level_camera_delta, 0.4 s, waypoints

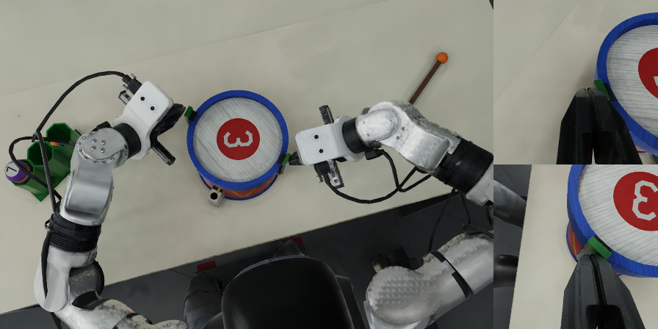R 77 780 181, -69 72 -14, -30 -10 95, 0. L -104 770 258, 57 59 58, 70 1 -71, 0. Camera 932, 0 98 22, 100 0 0

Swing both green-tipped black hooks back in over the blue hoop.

R498495504502501502500 L502503498498500498500
